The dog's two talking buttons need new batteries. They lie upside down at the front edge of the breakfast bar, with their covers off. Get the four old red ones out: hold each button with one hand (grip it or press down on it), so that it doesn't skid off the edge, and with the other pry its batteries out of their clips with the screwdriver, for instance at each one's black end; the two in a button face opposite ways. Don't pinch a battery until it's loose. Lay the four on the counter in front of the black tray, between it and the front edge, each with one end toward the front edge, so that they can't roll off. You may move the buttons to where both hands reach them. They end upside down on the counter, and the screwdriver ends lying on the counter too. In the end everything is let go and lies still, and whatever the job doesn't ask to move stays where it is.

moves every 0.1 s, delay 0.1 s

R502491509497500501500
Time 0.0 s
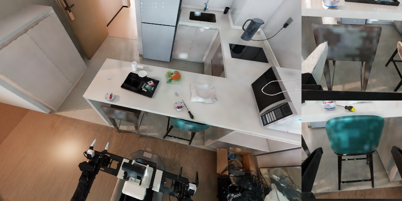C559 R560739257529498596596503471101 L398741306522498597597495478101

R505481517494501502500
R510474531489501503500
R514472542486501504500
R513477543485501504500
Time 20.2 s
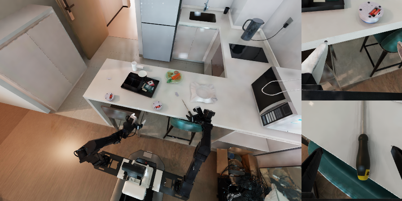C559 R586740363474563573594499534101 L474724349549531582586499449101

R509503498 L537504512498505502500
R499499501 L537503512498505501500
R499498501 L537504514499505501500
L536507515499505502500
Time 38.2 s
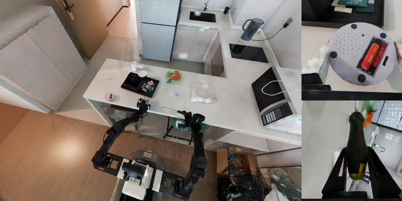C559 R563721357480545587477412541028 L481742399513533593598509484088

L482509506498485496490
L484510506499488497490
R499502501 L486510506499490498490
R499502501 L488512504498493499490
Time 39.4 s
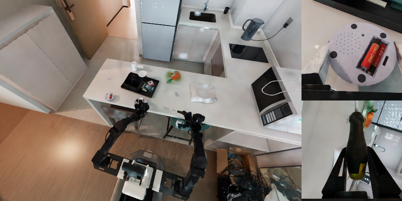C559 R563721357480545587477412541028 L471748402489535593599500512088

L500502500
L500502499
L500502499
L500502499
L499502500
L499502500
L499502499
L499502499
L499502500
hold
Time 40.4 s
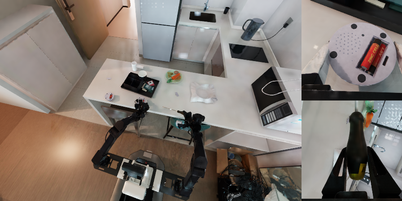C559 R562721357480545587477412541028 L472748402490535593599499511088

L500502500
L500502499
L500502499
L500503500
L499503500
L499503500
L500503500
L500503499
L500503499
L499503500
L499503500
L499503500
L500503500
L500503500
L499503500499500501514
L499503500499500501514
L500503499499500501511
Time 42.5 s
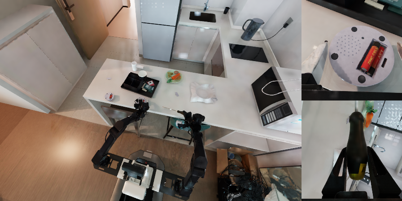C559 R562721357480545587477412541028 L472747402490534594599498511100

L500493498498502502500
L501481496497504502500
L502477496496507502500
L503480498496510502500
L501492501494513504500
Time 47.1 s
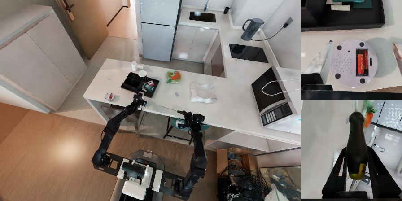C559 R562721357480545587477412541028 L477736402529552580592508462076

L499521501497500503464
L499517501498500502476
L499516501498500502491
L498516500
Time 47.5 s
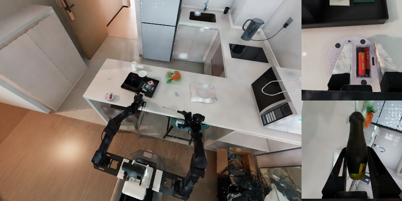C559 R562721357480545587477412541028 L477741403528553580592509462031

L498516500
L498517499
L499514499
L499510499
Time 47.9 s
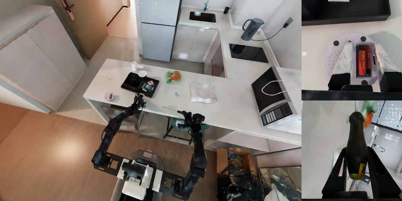C559 R562721357480545587477412541028 L477744403528554580592509461031

L500506499
L500506499
L500506499
L499507499
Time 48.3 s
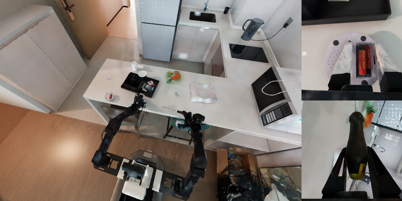C559 R562721357480545587477412541028 L477744403528553580592509461031

L499508499
L499508499
L499506499
L499506500
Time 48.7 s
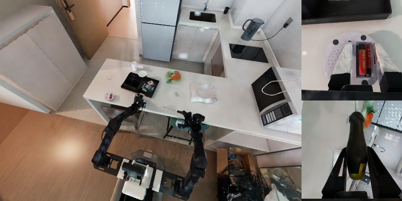C559 R562721357480545587477412541028 L477744403528554579592510461031

L499505500
L499505499
L499505499
L499505499
L499504500
L499504500
L499505499
L500505499
L500504499
L499504500
L499505500
L499505499
L499505499
L500504499
L500504499
L499504500
L499505500
L499505499
L499505499499500501476
L499504500499500501476
L499504500499500501489
L500504499
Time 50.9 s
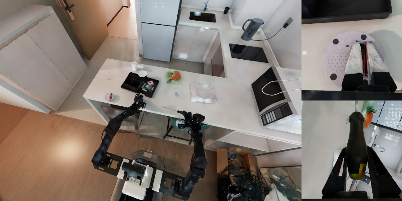C559 R562721357480545587477412541028 L477745403528554579592510461009

L497496500
L495488501499499500500
L484486507498497499500
L474487511498495498500
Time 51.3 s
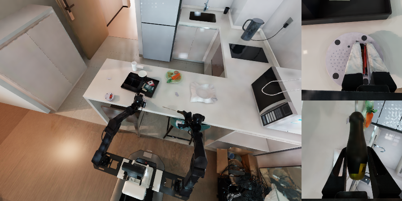C559 R562721357480545587477412541028 L476742403527555579592510462009

L465495515497494497500
L463501515497494497500
L465504514497494498500
L467510514497495498500
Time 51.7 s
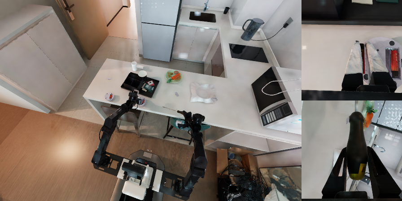C559 R562721357480545587477412541028 L464739408524556579595505468009

L467513514497495498500
L468515512497495498500
L475518510497496499500
L483521507497497500500
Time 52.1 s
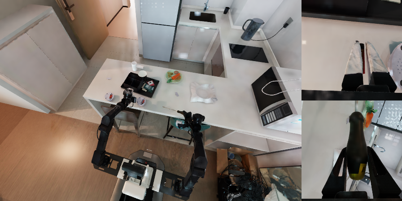C559 R562721357480545587477412541028 L452743413520558579597501474009

L487520505497498499500
L489520503497499500500
L491514503
L495512502
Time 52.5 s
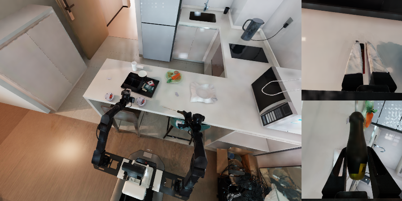C559 R562721357480545587477412541028 L447748415519559578597500476009

L497512501
L497514500
L496514500498499500500
L497513500
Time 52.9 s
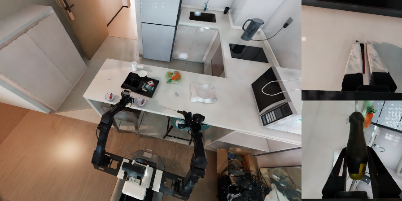C559 R562721357480545587477412541028 L446751416519559578597500476009

L497510500
L499506500
L500503499500500501500
L500503499
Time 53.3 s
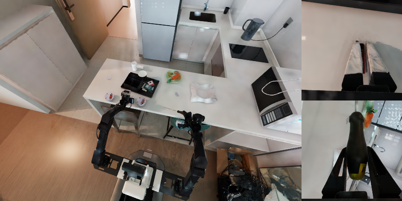C559 R562721357480545587477412541028 L446752416519559578597500477009

L500503499
L499503499
L499503499
L499503499
L499503499
L500503499
L500502499
L500502500
L499502500
L499503499
L500503499
L500503499
L499503499
L499502500
L500502500
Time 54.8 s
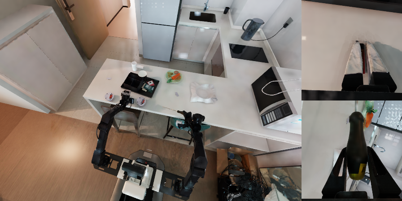C559 R562721357480545587477412541028 L446753416519559578597500477009

L500503499
L499503499
L499503499
L499503499
L500503499
L500503499
L499503499
L499503499
L499503499
L500503499
L500502499
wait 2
L499496500499500500540
L499489500499500500540
L500478499500500500540
L500471498500500500540
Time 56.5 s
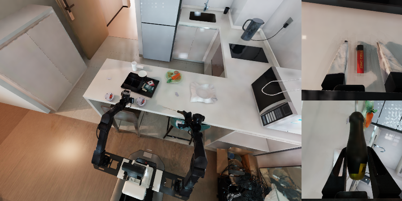C559 R562721357480545587477412541028 L446751416518560578597500477048

L511466490504497499540
L521466482508494499530
L532475475509494499514
L534482475510494498500
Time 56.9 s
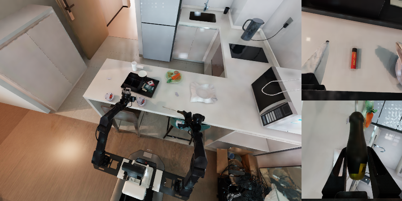C559 R562721357480545587477412541028 L449738412512554583599501484098

L523491482507495499500
L524499482506495499500
L526502482508493499500
L528504481507495500500
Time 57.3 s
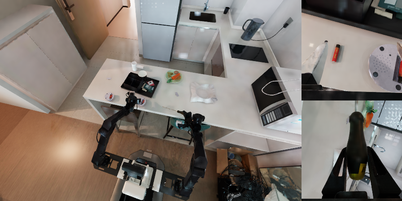C559 R562721357480545587477412541028 L458734405504544590600501495100

L525506483504497500500
L519507487503498500500
L514508490502498500500
L512508492
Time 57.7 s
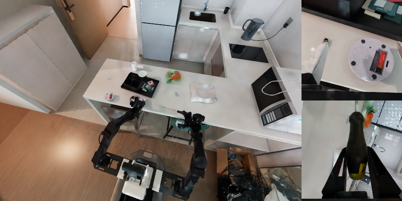C559 R562721357480545587477412541028 L467734399500537593600500501100

L511506493500499500500
L509505495501499500500
L508505495
L508505495501499501500
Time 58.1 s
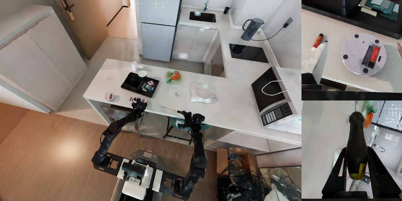C559 R562721357480545587477412541028 L470735396498535594600500502100

L506505496
L505504498
L501501500
hold
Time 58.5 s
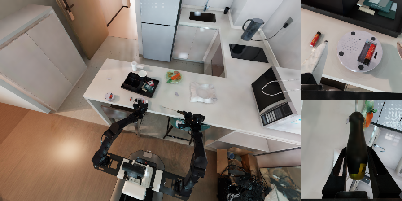C559 R562721357480545587477412541028 L472736395497534594600500503100

hold
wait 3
L500509501
L500517503
L499523505
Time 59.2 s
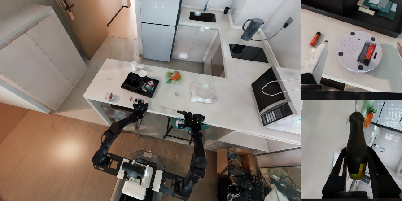C559 R562721357480545587477412541028 L472737395497534594600500503100

L499525507
L498516506
L498514506
L499512507
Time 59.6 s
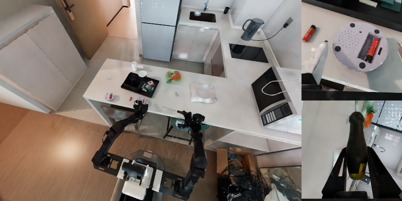C559 R562721357480545587477412541028 L472744397497535594600500503100

L498512507
L498510505
L499506506
L500503507
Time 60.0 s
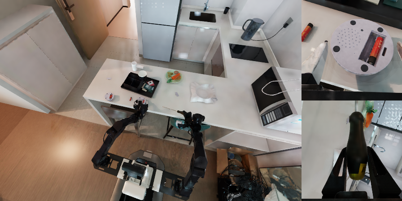C559 R562721357480545587477412541028 L472747399497535594600500503100

L499503509
L498503509
L498504506
L499502502
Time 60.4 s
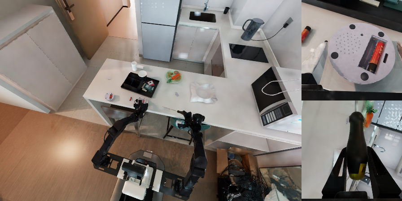C559 R562721357480545587477412541028 L472748402497534594600500503100

L501500499
hold
hold
hold
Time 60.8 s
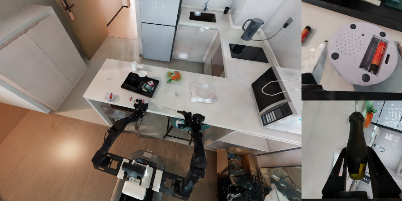C559 R562721357480545587477412541028 L472748402497535594600500503100

hold
L500500500500500500460
L500500500500500500460
L500500500500500500460
L500500500500500500460
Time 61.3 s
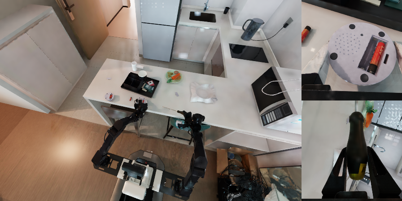C559 R562721357480545587477412541028 L472748402497535594600500503089

L500500500500500500460
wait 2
L502495500500504501490
L505489499500507502490
L508486497501510503490
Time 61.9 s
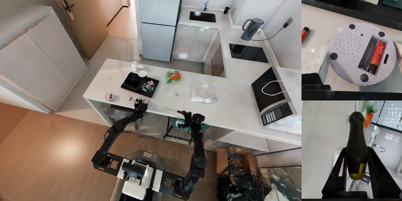C559 R562721357480545587477412541028 L473748402500535593600502499089

L509484497502513503490
L511486497502515503490
L511490496502516504490
L511493496502516505490
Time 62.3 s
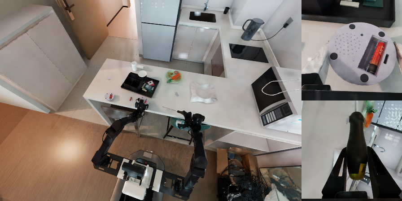C559 R562721357480545587477412541028 L478745400517535592597509479089

L512494496502516505490
R495497500499501498490 L512494496502516504490
R490494500499501497490 L512493496502516504490
R482489500499501495490 L512494497502516504490
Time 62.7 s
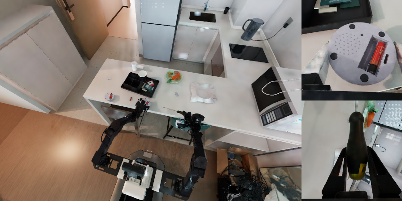C559 R561721357481547586476413542028 L484745398536537586588517455089

R480485499499502493490 L512494497502516504490
R475481499500501493490 L512494497501516505490
R473479498500502492490 L513495497501517505490
R472481498500502492490 L513496498502517505490
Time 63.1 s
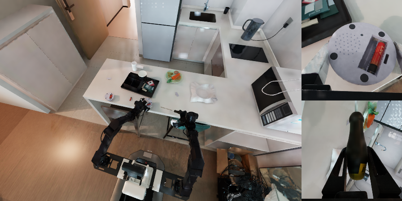C559 R554718357489551585470416546028 L490744395554540575572524435089

R471482498501501492490 L511499498501516505490
R472485498501502492490 L512500498501516505490
R471487498500502492490 L513500498501517505490
R470489498500501492490 L514502497501516505490
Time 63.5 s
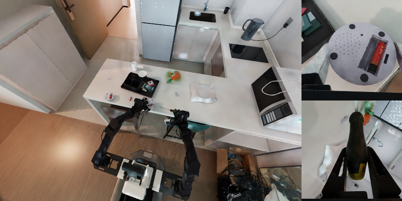C559 R544712356498552586462421547028 L495744393568544559551530420089

R471492499500501492490 L513504498501513504490
R481496500500501495490 L509503499501507502490
R484497500501501496490 L507504499501505501490
R487497499501502496490 L507506497501505501490
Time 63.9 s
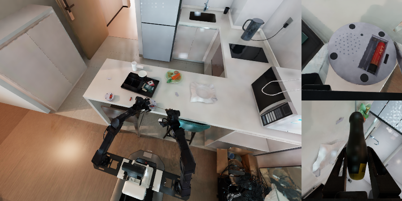C559 R534709356504551586455424548028 L500746392574547548536533413089

R485497499500500497490 L507506497500504501490
R487497500500500497490 L506506498500504501490
R493498500 L506502498501503500490
R496503501 L503500499
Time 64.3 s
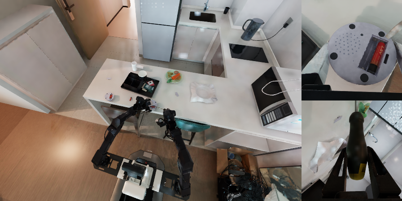C559 R530708356508551586452426548028 L501748391575548545531534411089

R500506502 L502498499
R501507503 L501498500501499499490
R502506502 L501498500
R503505501
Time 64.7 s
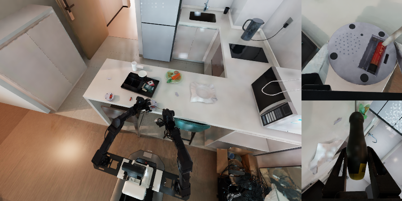C559 R529709356508551586452426548028 L501748391576547545532534412089

R502504500 L501499499
R503501500
R502497499
R502496499
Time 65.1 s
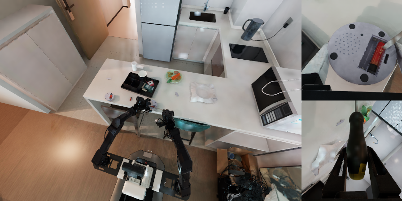C559 R529712357508552585452427549028 L502748391576547546532534412089

R501495499
R501496499
R501497499
R501497499
R501497499
R501497499
R501496499
R501496499
R501496499
R501496499
R501496499
R501497500
R501498500
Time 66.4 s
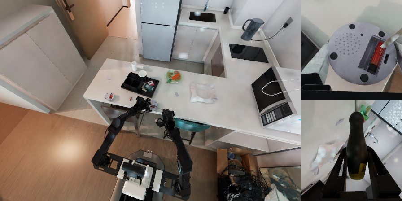C559 R529711357508551586452427548028 L502748391576547545532534412089

hold
R501498500
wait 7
R500501499500501499490
R500503498500501497490
R501504498
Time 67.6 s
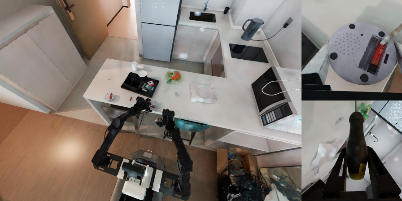C559 R530711357509551586452427548028 L502748391576547545532534412089

R501504499500500498490
R502504501
R501506501500501498490
R502506501
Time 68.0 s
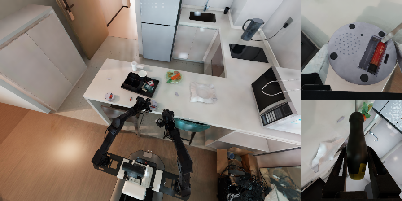C559 R530713357511550586451428549028 L502748391576547545532534412089

R503506502
R503505503
R504506503
R501507503
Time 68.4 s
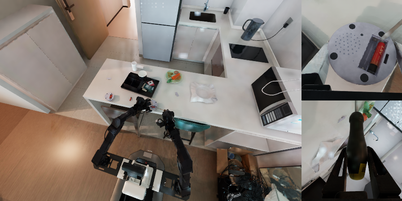C559 R531714357512550586450428549028 L502748391576547545532534412089

R499508503
R497507503
R495506503
R502510503499499504490
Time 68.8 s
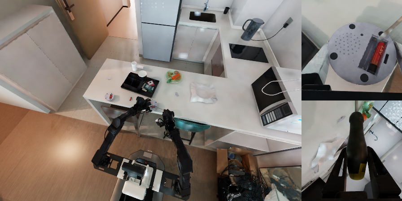C559 R531715358511549586450428548028 L502748391576547545532534412089

R509512502500497508490
R517515502500496511490
R519515501501496512490
R518517501501496513490
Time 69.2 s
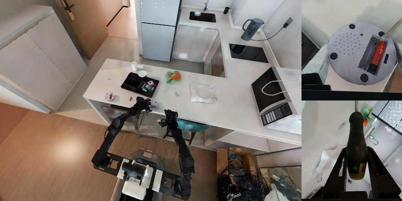C559 R534719360502550587457422545028 L502748391575547546532534412089

R518517502501496513490
R517520502501496513490
R516522503500496513490
R515522503500496512490
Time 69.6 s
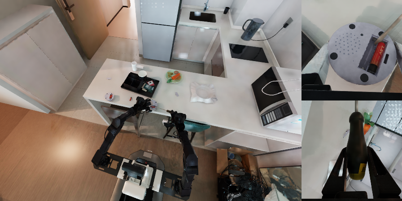C559 R541725361487546588469414541028 L502748391576547546532534412089

R512522504500496512490
R509518503499498508490
R507511500
R505505497
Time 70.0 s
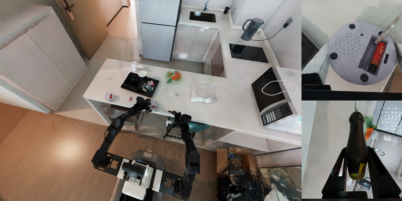C559 R545730362477543587479410539028 L502748391576547546532534412089

R506502495
R508500494
R506500496
R506496496500500499490
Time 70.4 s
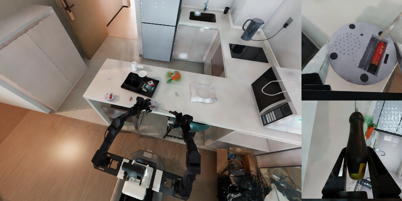C559 R547730361477543587480410539028 L502748391576547546532534412089

R508492495
R506493496
R502494499
R499497500
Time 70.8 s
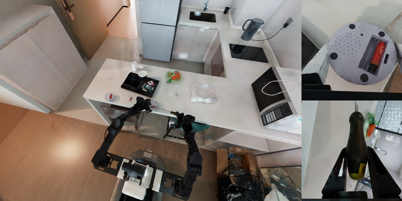C559 R550729359478544587480411540028 L502748391576547546532534412089

hold
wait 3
R492489497500502494490
R486478495499504488490
R476467494500503486490
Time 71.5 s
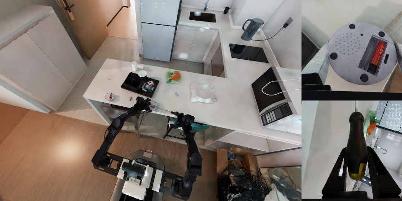C559 R549728359482547586476413542028 L502748391576547546532534412089

R474464494500504486490
R471470496499504486490
R467475498499503486490
R470482500499502489490
